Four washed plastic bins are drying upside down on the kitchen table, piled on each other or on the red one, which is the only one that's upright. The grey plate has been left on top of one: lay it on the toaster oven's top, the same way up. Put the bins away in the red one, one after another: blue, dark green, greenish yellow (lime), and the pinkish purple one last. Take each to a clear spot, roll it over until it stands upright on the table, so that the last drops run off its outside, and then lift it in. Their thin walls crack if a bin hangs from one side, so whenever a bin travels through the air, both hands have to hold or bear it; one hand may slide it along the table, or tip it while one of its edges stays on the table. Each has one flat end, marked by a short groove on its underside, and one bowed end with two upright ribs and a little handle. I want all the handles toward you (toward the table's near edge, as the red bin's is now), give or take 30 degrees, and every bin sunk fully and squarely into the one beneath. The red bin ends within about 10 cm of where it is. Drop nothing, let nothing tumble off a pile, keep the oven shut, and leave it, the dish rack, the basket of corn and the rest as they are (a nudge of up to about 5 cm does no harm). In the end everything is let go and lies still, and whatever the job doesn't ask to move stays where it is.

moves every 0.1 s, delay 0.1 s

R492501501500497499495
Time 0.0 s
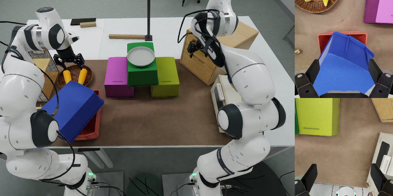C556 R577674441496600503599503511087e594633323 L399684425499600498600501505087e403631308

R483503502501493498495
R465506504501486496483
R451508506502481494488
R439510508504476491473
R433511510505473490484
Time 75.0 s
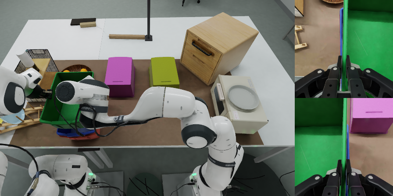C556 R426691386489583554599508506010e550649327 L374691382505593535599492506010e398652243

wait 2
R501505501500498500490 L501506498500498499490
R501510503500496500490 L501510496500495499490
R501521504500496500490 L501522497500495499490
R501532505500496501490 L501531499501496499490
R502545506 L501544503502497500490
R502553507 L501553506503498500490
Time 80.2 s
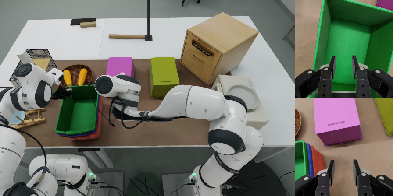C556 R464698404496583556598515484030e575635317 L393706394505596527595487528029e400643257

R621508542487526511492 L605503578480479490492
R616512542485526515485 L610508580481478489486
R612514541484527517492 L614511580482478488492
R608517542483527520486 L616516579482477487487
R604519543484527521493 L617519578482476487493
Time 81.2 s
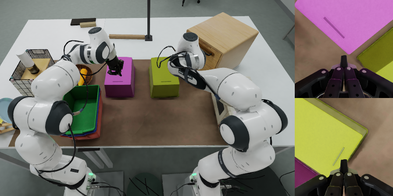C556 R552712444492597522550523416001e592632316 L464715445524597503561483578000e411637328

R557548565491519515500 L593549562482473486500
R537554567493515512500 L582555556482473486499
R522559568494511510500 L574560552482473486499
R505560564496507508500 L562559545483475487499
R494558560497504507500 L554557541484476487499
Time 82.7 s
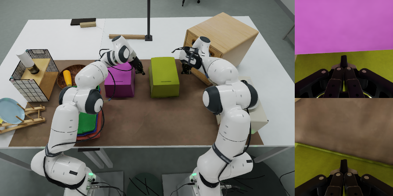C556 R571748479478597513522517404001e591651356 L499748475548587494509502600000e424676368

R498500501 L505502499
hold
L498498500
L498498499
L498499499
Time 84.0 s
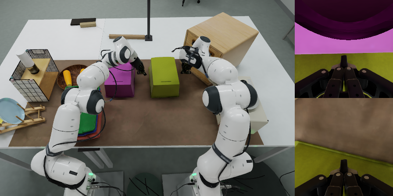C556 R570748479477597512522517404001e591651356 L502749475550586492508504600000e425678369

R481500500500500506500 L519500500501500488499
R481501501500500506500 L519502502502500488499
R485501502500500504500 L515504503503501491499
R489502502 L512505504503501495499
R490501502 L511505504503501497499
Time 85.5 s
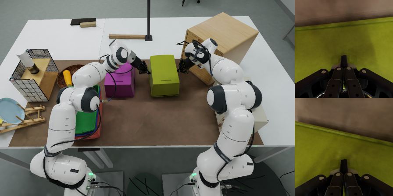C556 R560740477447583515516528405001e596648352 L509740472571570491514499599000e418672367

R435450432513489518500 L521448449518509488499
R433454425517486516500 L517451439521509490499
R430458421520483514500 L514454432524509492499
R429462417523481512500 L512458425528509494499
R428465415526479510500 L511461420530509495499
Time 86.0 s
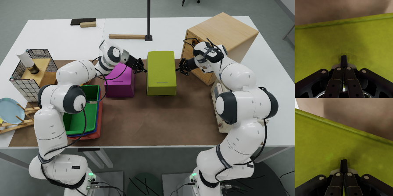C556 R553724462430567525522553418001e597638334 L502724460576564499524473593000e411652351

R426467414528479508500 L509464416533509497499
R426468413530478507500 L508467414534510499499
R425470412531478505500 L507470414536511501499
R425472411532478503500 L507471415537512502499
R425476411533479501500 L507473418537512503499
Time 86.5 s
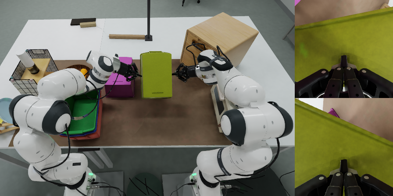C556 R544714444421552533531580448001e594631314 L493715440578561515531442575000e410636323

R425480410533479500500 L507474421537513504499
R426488410532480499500 L508478425537513504499
R428495410532481497500 L510480428537513504499
R431505413531483495500 L512484432536514504499
R434513415530485494500 L514485435535514503499
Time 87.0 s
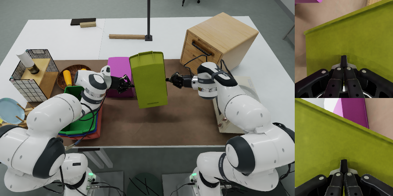C556 R532706425416536541537593493001e592631292 L482714418574559533546420540000e414632290

R437521418527486493500 L517487441533514503499
R440527421525488492500 L520487445531513502499
R445532426522489491500 L524487450528512501499
R449535430519490491500 L528486454526511500499
R454537435515492491500 L534485460522510499499
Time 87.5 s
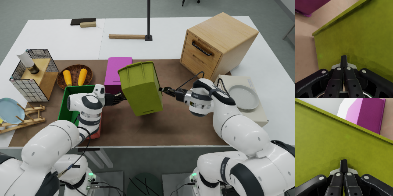C556 R520710408417525550544585530001e592635276 L472724401569554548559420505000e414638267

R457537440511493491500 L538484464518510498499
R460535445507495491500 L542481469514509497499
R462531449505495492500 L545478473512508497499
R464525455502497492500e506505486 L548473478510507496499
R464521459501498492500e506505488 L551471481508506496499
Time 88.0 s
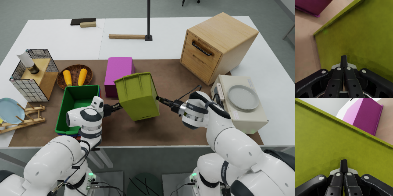C556 R518718400423525559552577536001e591637270 L469731394566552554565424495000e414642259

R470519464499497493500 L545473485505506495499e487504491
R476518468498495494500 L538475488504506496499e486501494
R487518474497495495500 L527478492504504497499
R498518480497498495500 L516481496504502498499
R512516485497499495500 L501483499504500498499
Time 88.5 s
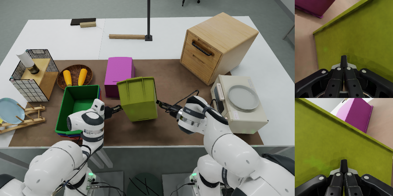C556 R519724397429530563560573533001e591638267 L468732392563553557568426494000e413643256

R525513490498501496500 L485486502504498499499
R524509492498501496500 L485488501503499500499e485504491
R521507493499501497500 L488494499e487502494
R515506492 L493497497
R512506491 L496499497
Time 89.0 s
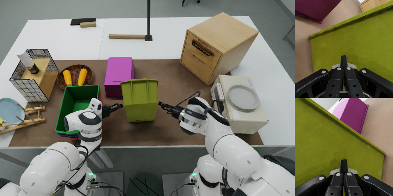C556 R522726396430532564562572532001e591639266 L465729393562550560566425494000e411644254

R511506491 L497499497
R511506492 L497499497
R510505493 L497499498
R508503495 L498500499
R504501497 L498500499
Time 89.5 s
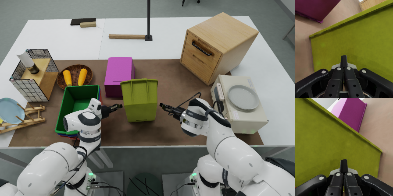C556 R524728394430533563563571532001e593639265 L465728392562551559567426493000e410644253

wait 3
R499501502
R499501502
R499501502
R499501502
R499501502
R499501502
R499501502
R499501502
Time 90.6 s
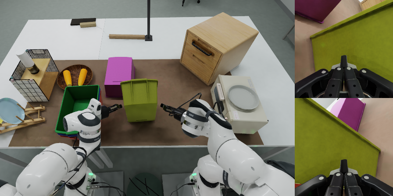C556 R525728394431534563563571531001e594640263 L465728392562551560568427493000e409645253

R499500502
R499499502
R500499502
R500499502
hold
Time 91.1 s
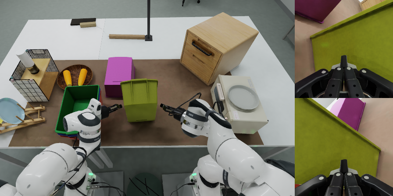C556 R525728394430534563563571531001e593640264 L465728392562551560568427493000e409645253

hold
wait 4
R501500501498500499500 L501499501498500500499
R502500501497500498500 L501498501497500501499
R504500506492499498500 L499493504493501503499
R506500510488499499500 L499489507491502505499
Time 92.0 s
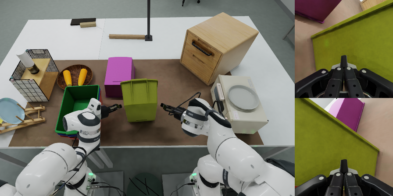C556 R526728395431536563564570530001e594639265 L464728392562553559569428493000e409644253

R507499520483498502500 L495481514488502505499
R506500528480498505500 L491476520486502504499
R506501541476497510500 L485472528484501502499
R505503550474495515500 L479469535483501501499
R503504558472491517514 L474470544479502499514
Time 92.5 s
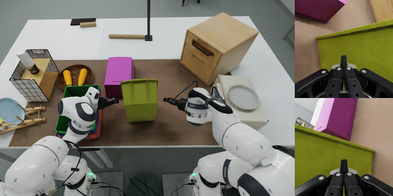C556 R530725404427545552561577519001e596635276 L459720397559564549574433500000e406642257

R503506564470488517500 L473472550476503498500
R498508564469483513511 L478480554470505497511
R493509562468478509500 L485488557465508496500
R486510555468472501509 L496499557460512496508
R481509549468468496511 L504507558457515496510
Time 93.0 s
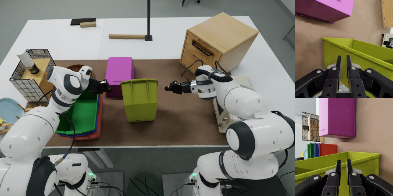C556 R533724424413546520547588501012e595631309 L449710410562575524574434516013e409635278

R476508540469467489523 L512515556455517498521
R474507533470467483513 L517519553455518499512
R473506523472470477521 L521520546458518502521
R471503515474473473510 L524519540461518505510
R470501504476477468514 L527517529465517509514
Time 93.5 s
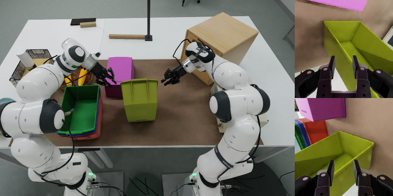C556 R529726435426559469564576493040e592643344 L453715423561574472578447532039e403636325

R471498496477481465506 L529515520467517511505
R473496484479484461506 L526513505470518515505
R476494476481487459500 L522513495472518517500
R479493468484490459500 L517512484474518519500
R482492464486492460500 L513511478477518519500
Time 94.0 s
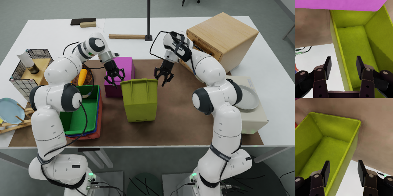C556 R522726430468571438592538495050e580659362 L462722423539562432592475530049e406657358

R486492467490495468500 L508508480482515516500
R489493473493496474500 L505505483487511513500
R493494482495498484500 L500501492492507508500
R495494489497499490500 L497497498496504504500
R496494493498500495500 L495494502498502501500
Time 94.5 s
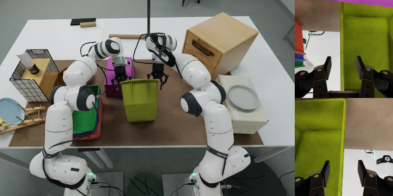C556 R519726421496571430600505499050e570669366 L466727415516553417598498518049e415672368

R496494494499500497500 L496494503
R495494492499499497500 L497495502
R494493491498499498500 L497496501
R493495492 L498498500
R494497495
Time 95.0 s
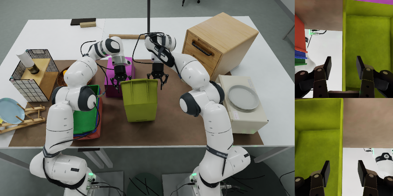C556 R520724420498570429600502499050e569670366 L465725415515552416599500517049e416674369

R496499497
R499500499
hold
hold
hold
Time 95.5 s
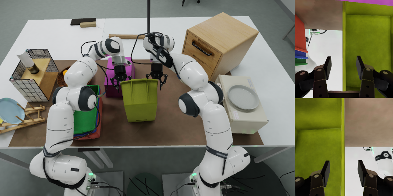C556 R519724419500570429600500500050e568671366 L465725415515551416599499516049e416675370

hold
hold
hold
hold
hold
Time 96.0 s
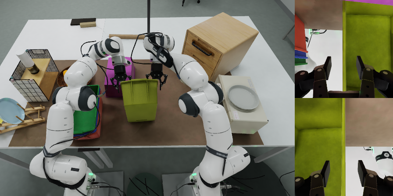C556 R518724419499570428600501500050e568670366 L465725415515551416599499517049e416675370

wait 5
R499505494 L501503493
R499510489 L502507487
R499514485 L503510483
R499516482 L504511481
R500511483 L502508484
R501507485 L501506487
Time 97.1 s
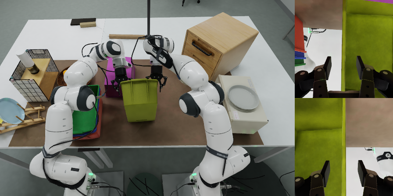C556 R518728417499569427600501499050e568668365 L466728412514550415599501517049e415672368

R502503489502499500460 L499504492502500497460
R502502492503499500460 L499503495502500497460
R502502494503499500460 L498503498502500497460
R502502495503499500467 L499503500502500497468
R502503496502499500483 L499503500503500497482
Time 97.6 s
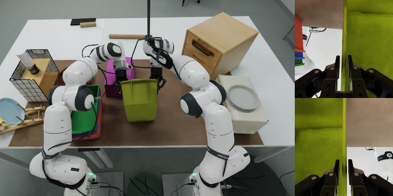C556 R518729415499569427600501499010e569665363 L466728409513550414599502517010e415668366

R501502496502499500490 L501503501503500496490
R501503497502499500491 L501503501502500497490
R501503497502499500491 L501503501502500498490
R501503498 L501504502
R501503498 L501504502
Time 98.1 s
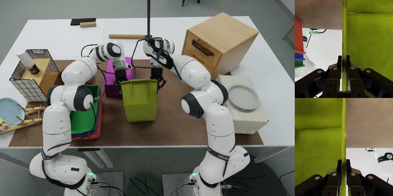C556 R518728414498570429600502499010e569663361 L466728408514551415599499516010e415666365

R501503499 L501503502
R501502499 L501503502
R500497498501500499491 L500497500502499500490
R500491496503500499491 L499491498504499500490
R497479491509500500491 L497480493509499501490
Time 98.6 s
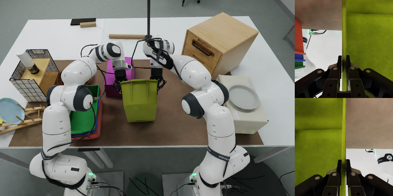C556 R518729414498571430600502499010e569660359 L466728408515552416599499516010e414664363

R495468486514500500491 L495469488514499501490
R493461481520501501491 L492461483521500502490
R491456475524501502491 L490457478525501503490
R490463470527502502491 L489462474529501503490
R489471467530504502491 L489470471531501503490
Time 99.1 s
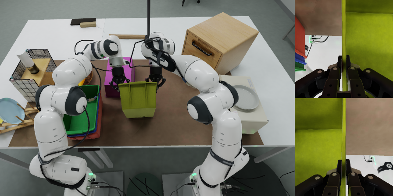C556 R516721412499585447600502502010e573648346 L464720407514568428599495515010e413651350

R490483467532505503491 L490482471534501503490
R491491468534506503491 L491491472535502503490
R494497470535506503491 L494496475537502503490
R496499473537506503491 L496499478539502503490
R500501477537505503491 L500500480539501502490
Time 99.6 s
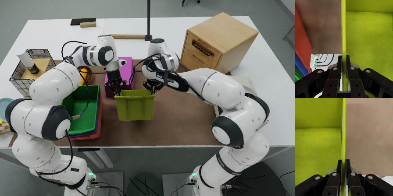C556 R512717405496599488600505501009e585633318 L460717402510593464599493510010e410634317

R502501480537505503491 L502500482539500502490
R505504482535504503491 L505504484537500501490
R507507485534504503491 L507506486536500501490
R509512488530503503491 L509512487532499501490
R511516491527503503491 L511515488529497501490
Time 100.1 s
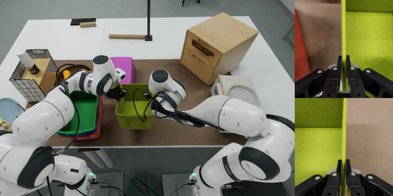C556 R514723399493593537600506502010e598631294 L461723398509599513600491502010e408632284

R512519494523502503491 L513519488524496500490
R513520496520501502491 L513521490521495500490
R512518500516501502491 L513520492516494500490
R511516503512500502491 L512518494512494500490
R509511508509500501491e486502493 L510513497508493500490
